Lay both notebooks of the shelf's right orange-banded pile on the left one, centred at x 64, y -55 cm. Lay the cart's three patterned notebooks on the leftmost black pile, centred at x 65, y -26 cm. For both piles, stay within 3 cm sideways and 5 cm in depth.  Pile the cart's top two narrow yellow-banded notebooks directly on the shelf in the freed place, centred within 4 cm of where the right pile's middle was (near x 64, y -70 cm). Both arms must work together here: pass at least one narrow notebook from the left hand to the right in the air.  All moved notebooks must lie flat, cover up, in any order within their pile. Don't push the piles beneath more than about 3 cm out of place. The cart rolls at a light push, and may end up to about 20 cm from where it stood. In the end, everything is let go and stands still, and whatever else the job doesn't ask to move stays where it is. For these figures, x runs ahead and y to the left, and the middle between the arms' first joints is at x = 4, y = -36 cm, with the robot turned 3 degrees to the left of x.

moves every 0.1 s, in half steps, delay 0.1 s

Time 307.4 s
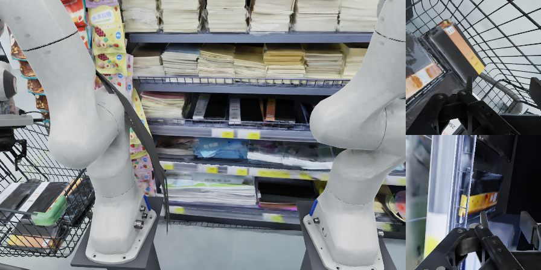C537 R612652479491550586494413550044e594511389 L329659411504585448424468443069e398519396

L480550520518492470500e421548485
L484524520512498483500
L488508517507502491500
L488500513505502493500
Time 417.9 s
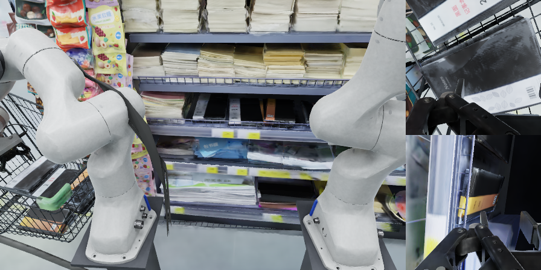C537 R611652479490548587495412548044e594511389 L293704471519597515432523431088e370568429

L498504500
L498506500
L500506500e500506502
L502508504504498500500e500506502
L505510509508498501500e502504504
L507512513514496502500e505502507
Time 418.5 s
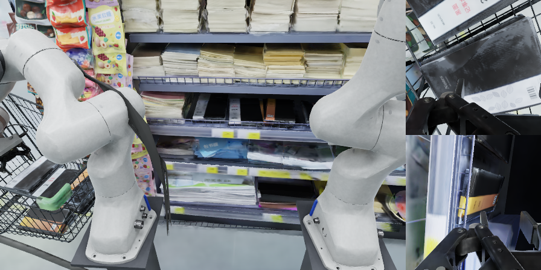C537 R611652479490548587495412548044e594511389 L293705471519597516433524430088e370569429

L509516513520496504500e507502511
L509520511521494507500e511500513
L511522505523492509500e512496516
L510524497521488513500e514494516
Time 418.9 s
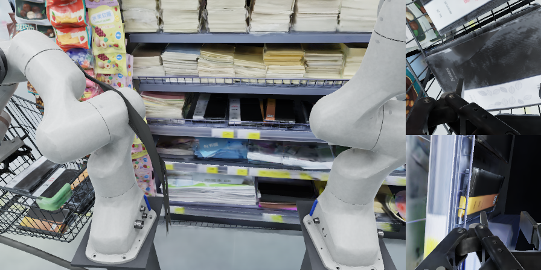C537 R611652479490548587495412548044e594511389 L293707475517595525435530430088e370570430

L509522489520486515500e516490516
L507520479518484516500e516488516
L504518470514484520500e518488516
L503516460512482522500e518486516
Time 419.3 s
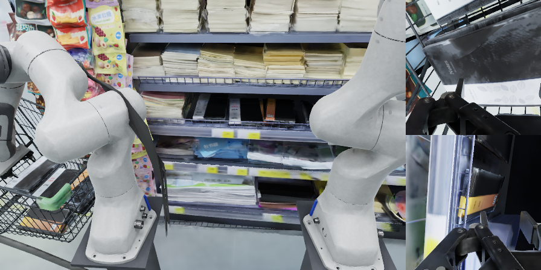C537 R611652479490548587495412548044e594511389 L293711476509592538439536429088e372572433

L503514454508482521500e518486516
L506512448504482519500e516486514
L506510446500484516500e515486512
L508508449498486514500e513486510
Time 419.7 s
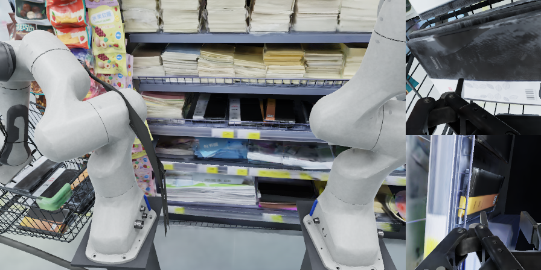C537 R611652479490548587495412548044e594511389 L290714471494589546443534425088e374572435

L509506455497490512500e513486508
L512502463495494509500e511486505
L515500474495496505500e509486505
L514498482
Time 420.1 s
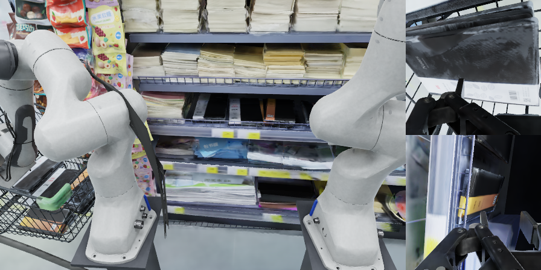C537 R611652479490548587495412548044e594511389 L289715467486588545446531422088e375572436

L516498484
L516496484
L516498484
L516496488
